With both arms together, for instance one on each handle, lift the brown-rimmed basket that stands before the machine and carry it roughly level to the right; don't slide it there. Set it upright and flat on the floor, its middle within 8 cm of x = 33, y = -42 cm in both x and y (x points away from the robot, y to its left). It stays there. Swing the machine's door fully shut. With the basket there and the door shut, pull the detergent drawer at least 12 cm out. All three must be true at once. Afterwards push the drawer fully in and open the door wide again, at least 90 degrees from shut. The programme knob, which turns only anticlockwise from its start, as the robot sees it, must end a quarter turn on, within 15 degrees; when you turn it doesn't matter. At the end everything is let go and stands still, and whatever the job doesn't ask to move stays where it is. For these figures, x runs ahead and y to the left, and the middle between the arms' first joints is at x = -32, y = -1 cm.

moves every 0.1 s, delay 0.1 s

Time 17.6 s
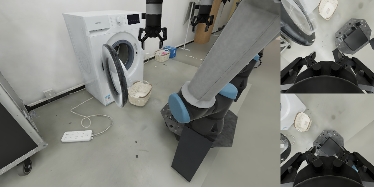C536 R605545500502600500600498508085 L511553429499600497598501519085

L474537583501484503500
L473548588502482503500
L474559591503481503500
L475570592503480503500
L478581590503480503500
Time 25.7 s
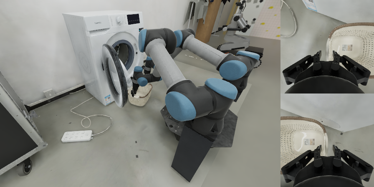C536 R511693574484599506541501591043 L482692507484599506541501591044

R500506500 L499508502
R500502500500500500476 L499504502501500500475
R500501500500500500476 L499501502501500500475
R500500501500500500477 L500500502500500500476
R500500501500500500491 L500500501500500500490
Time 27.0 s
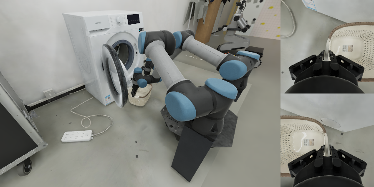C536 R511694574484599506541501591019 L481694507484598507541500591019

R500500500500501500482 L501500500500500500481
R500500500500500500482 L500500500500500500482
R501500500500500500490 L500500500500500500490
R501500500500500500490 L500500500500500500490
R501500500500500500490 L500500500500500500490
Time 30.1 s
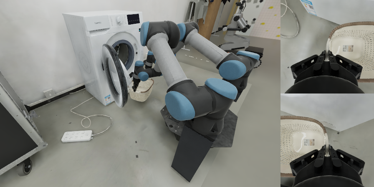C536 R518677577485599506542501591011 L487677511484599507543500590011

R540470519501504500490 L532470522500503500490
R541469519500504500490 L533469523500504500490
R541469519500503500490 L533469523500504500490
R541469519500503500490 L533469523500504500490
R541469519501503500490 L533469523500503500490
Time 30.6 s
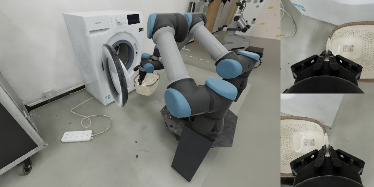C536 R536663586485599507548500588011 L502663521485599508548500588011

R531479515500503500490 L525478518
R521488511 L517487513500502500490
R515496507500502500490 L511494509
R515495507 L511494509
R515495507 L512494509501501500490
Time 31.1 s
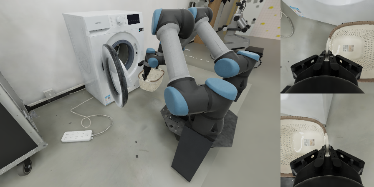C536 R547657591485599508551500586011 L510657527485599508551500586011

R515495508500501500490 L512494510
R510497505 L507495507
R510501505 L507500506500501500490
R511505505500501500490 L508504506
R515507506 L511506508
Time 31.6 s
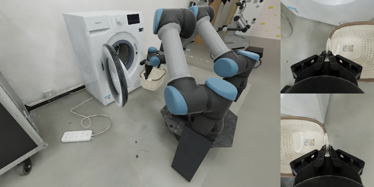C536 R552656593485599509551500586011 L515656530486599509552500585011

R515509506500502500490 L511508508500501500490
R515510505 L511509507
R515511505 L511510507499502501490
R515511505499501500490 L511511507
R510509503 L507509505
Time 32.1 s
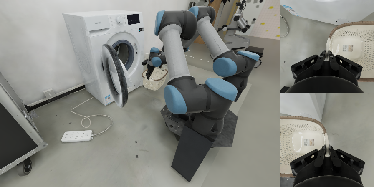C536 R558658596485598509553500585011 L520659534485598509554500584011

R510510502 L507510504
R510512503500501499490 L508511504
R514515504 L510514506500501500490
R514515504499502500490 L510514506
R514514504 L510513506500502500490
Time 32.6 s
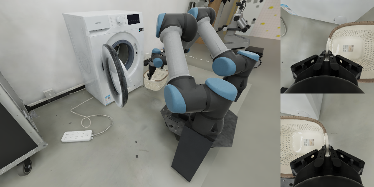C536 R563662598486599509554500584011 L523662537485598510555500584011

R514514504 L510513506
R513514504500501499490 L510513506
R514514505 L510514506
R510511503 L507511504
R510510503 L507510504499501500490
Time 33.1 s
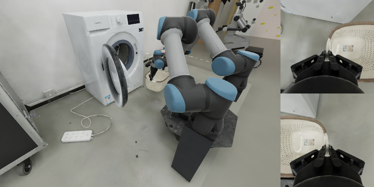C536 R568666601486599509556500583011 L528666540485598510556500583011

R510511503500501500490 L508511505
R513514505 L510513506500502500490
R513514505499502500490 L510514506
R513514504 L510514506
R513513505 L510514506
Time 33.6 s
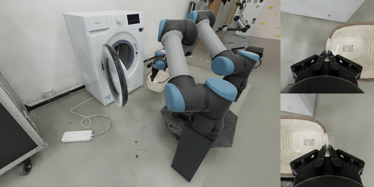C536 R573670603486599509557500582011 L531670543486598510557500582011

R513513505500501500490 L510514506499501500490
R513513505 L510514506
R509510503 L507511504
R509511502 L507511503
R510512503500501500490 L508511504500501500490
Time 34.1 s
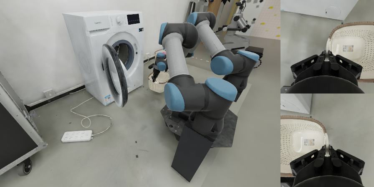C536 R577673605486599510558500582011 L535674545486598510558500581011

R513514505 L510514506
R513513505500502500490 L510513506500502500490
R513513505 L510513506
R513513505 L510513506
R513513505499501500490 L511514506
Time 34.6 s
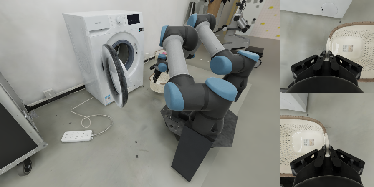C536 R583678607486599510559500580011 L540678548486598511560500580011

R513513505 L510514506499501500490
R509511503 L507511504
R509511503500501500490 L507511504
R510511504 L508512504
R513513505 L510514505500501500490
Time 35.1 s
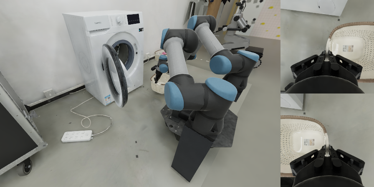C536 R588681609487599510561500579011 L543682551486598511561500580011

R512513505500501500490 L510514506
R513513504 L510514506499502500490
R513513505500502500490 L510514506
R513514505 L511513505
R508510503 L507510503
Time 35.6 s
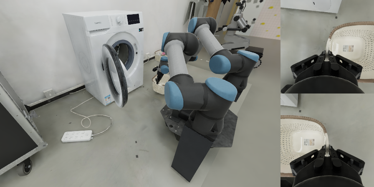C536 R593686612487599511562500578011 L548686554486599511562500578011

R508510503 L507511503500501500490
R510511503499501500490 L508512504
R512512504 L509513505
R507512502 L505513503
R503512500 L502513500
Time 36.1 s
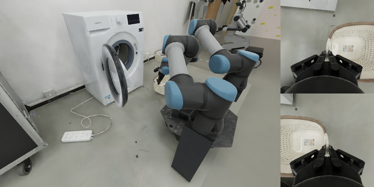C536 R597689614487599510563500578011 L551689557487598511563500578011

R501513499 L500513498
R501511499 L500512498
R500510499 L500510499
R500508500 L500509499
R501507500 L500507499
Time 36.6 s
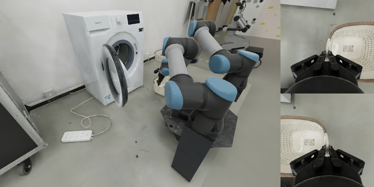C536 R597692613487599510563500578011 L551693557487598511563500578011

R501506499 L500506499
R501505499500500500532 L500506499500500500532
R500504499500500500532 L500505499500500500532
R500504499500501500532 L500505498500500500532
R500504499500501500522 L500504498499500500522
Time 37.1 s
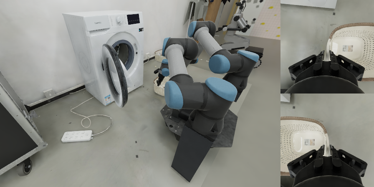C536 R597693614487599511563500578033 L551693557486598511563500578032

R500504498500500500510 L500504498499500500510
R500503498 L500503499
L500502499
hold
hold
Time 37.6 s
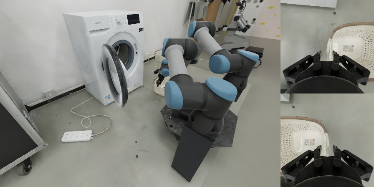C536 R597694613487599511563500578043 L551694556486599510563501578042

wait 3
R501494499 L501495499
R501488498 L502489499
R503475498 L504475498
R504466498 L505465498
R505458498 L507457498
R505457497 L507455498
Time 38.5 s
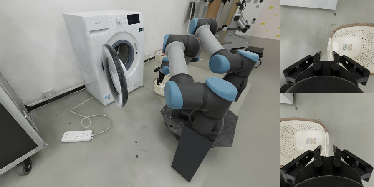C536 R599684612487599510563500578043 L552685554486599510563501578042

R503471499 L505469500
R501485501 L503483501
R500496502 L502495502
R500497502 L502495502
R500496502 L502495502
R500496502 L502495502
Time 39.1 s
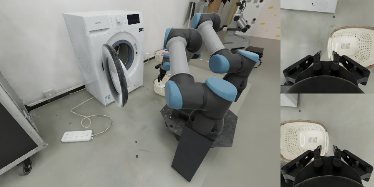C536 R599677611487599510563500578043 L553678554486599510563501578042

R500497501 L501496502
L500497502
L500498501
hold
hold
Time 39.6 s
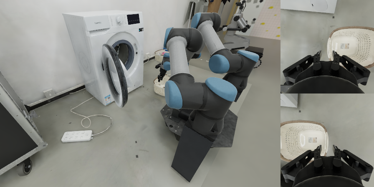C536 R599677611487599511563500578043 L553677554486599510563501578042

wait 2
R497497498 L497496499
R494493497501500501500 L494492498
R486485493502501503500 L486482495500501499500
R481479490503501504500 L481476492
R472469485505501505519 L473465488500501497500
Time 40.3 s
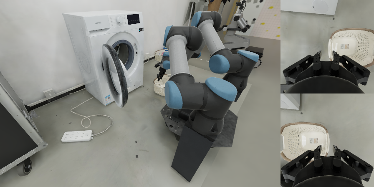C536 R596672609484598513564500577043 L550671553487599511564500577042

R467464483506500506519 L468460487500501497500
R461458481507500507518 L463453485499502497500
R460457480506500507507 L462452484499502497500
R459455479507501507500 L462451483499501497500
R459456479507501508500 L461451483499501497500
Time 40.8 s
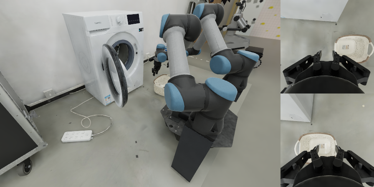C536 R580653601474594523564499577062 L534650547492599511565497576042

R459456479507500508500 L461451483499501497500
R459456479506500508500 L461451483499502497500
R459455478506500507500 L462452483499501497500
R459455478507501508500 L462452483499501497500
R459455478507501508500 L462452483499501497500
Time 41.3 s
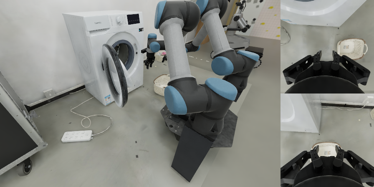C536 R562633592463587533565499576062 L517628540497600509567495574042

R460456479507501508500 L462451484499502497500
R459456478507500507500 L461450485499502497500
R460456478507500507500 L461450485500502497500
R459456478507500507500 L461450485500501497500
R460456479506501508500 L462450485500501497500
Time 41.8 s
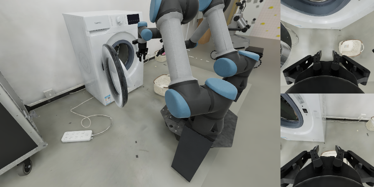C536 R544612582453578542566498575062 L499605533502600509568493572042

R460456478506501508500 L462450484499501496504
R460456478507501508500 L462450484500502496500
R460456478507500507500 L461452481500501497500
R460456478507500507500 L461453479501501498500
R460454479507501507500 L460457474501501497500
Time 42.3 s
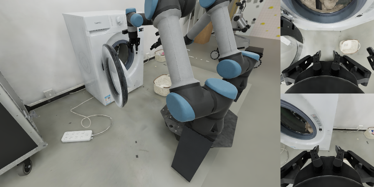C536 R526592573445567550567499574062 L482583525507599508569490571046

R460454479507501508500 L460458472502501497500
R459454480507501508500 L460461468502500497500
R459454479507500508500 L460462466502500498500
R459453479507501508500 L460464464502500497500
R460453479507501508500 L460464464502500497500
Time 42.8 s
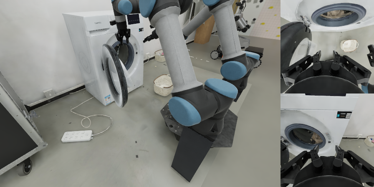C536 R508571563438554558568499573062 L464565510511599511569485570046

R460453479507501508500 L460464463503500497500
R459453479507500508500 L460464463503500498500
R459453478507500508500 L460464463503500498500
R459454478507501508500 L460463464502500498500
R460456478507501507500 L459465464502500497500
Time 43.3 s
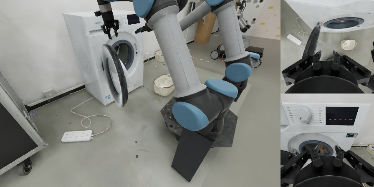C536 R490550554433539564569499573062 L446547493515598515569479569046

R460457479507501507500 L459467464502500497500
R461459480507500507500 L461470465502500497500
R462462481506501507500 L463472467502500497500
R469469483505500506500 L468478472502500497500
R473475486504501505500 L472483476
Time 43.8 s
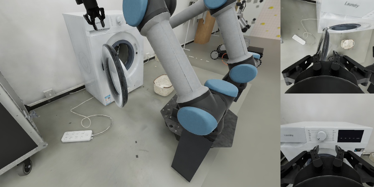C536 R473530545431524568570500572062 L429531478518596519568474568046

R481484490503500503500 L481490484
R485490493 L486495489
R493497496 L493502495
R496501498 L495505498
R498503499 L498506500
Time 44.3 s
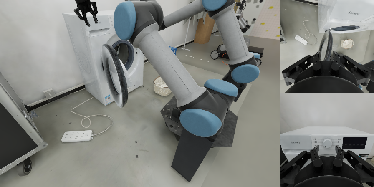C536 R468524542430520568570499572062 L424527473519596520568473568046

R498503499 L498504500
R498503499 L499505500
R499502500 L499505500
L499503500
hold
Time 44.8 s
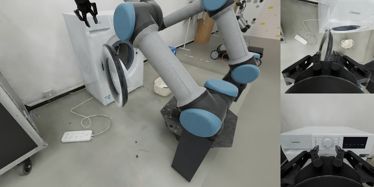C536 R468525542430521568570499572062 L423528473519596519568473568046

hold
hold
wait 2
R496502504500500501500 L500501500501500499500
R492505508 L500502500
R490506512
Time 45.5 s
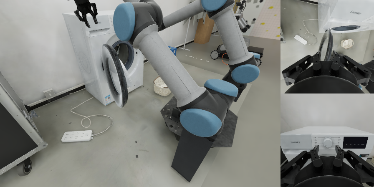C536 R467526543430520568570500572062 L423529473520596520567472568046

R492505511 L500500500
R493504511
R492505512 L500499499
R491505513 L501499499
R490506514
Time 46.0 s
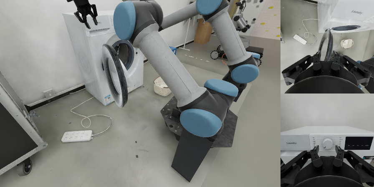C536 R462528548430520568570500572062 L423530473520596520567471568046

R491506513500500501500 L501498499501500500500
R492505513 L501498500
R491504512 L501500500501500499500
R490503513 L501502500501500499500
R489504513 L501503499502500499500
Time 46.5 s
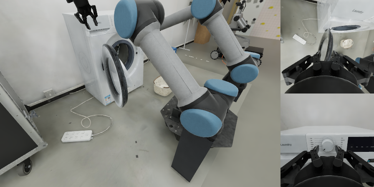C536 R458530553429519568570501572062 L423531473522595521567470568046

R493503510 L500502499
R494503508 L500504499502499499500
R495502508 L500508500502499498500
R494502505 L501512500503500498500
R495501500 L501512499503500498500
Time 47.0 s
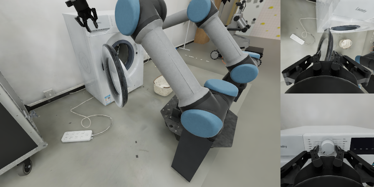C536 R454531556429519568570501572062 L423536473524594524566466568046

R496501498 L501508499
R497500498 L500508499502500498500
R498501498 L500509499503500498500
R498501497 L501510499503500498500
R498501497 L501510499503500498500
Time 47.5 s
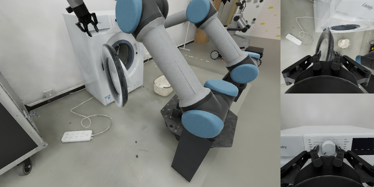C536 R453531556430519569570501571062 L423542473528592527564461566046

R498500498 L501510500503500498500
R498501497 L500509499503500498500
R498501497505498495500 L501509499503500498500
R498502497509497491500 L500510499503500498500
R498503497510497490500 L501510499502500498500
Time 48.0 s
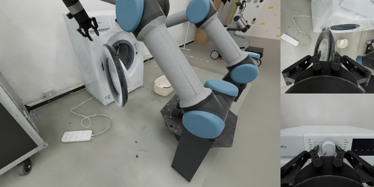C536 R453531556430519569569493572062 L423548473531590531563456564046

R499503497510497490500 L500510500502500498500
R499503497511497489500 L501511500503500498500
R499502497510497490500 L500511500503500498500
R499502497510497490500 L501512499503500497500
R499502497510496489500 L501512500503500497500
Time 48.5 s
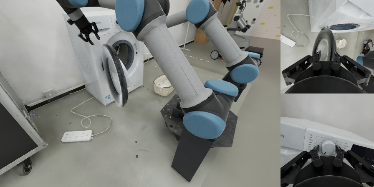C536 R453531556430519569564472572062 L423553473534587534561452563046

R499503498510496490500 L501512500503499497500
R499503498510496490500 L500513500503499497500
R499503498511496489500 L500513500503500497500
R499504498509497490500 L500511500503500498500
R500504498509497490500 L501512501503500497500
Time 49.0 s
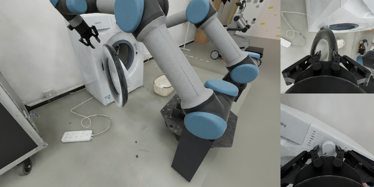C536 R453531556430518569553450568062 L424559473538584539558446560046

R500504498510497490500 L501514501503499497500
R500504498509497490500 L501512501503500497500
R499504498509497490500 L500512500503500497500
R500504498509497490500 L500510500503500497500
R500504499510497489500 L501511500503499497500
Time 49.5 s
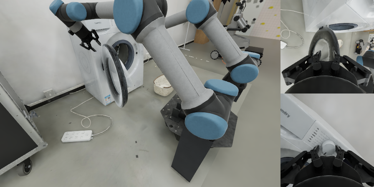C536 R454532556430518569542433561062 L424564473542580543555440558046

R500504499509497490500 L501511501502499497500
R500504499509497490500 L501510501502500497500
R500504498509496490500 L500509501502500498500
R500504498506497493500 L500506500
R500504499507497492500 L500506500501500499500
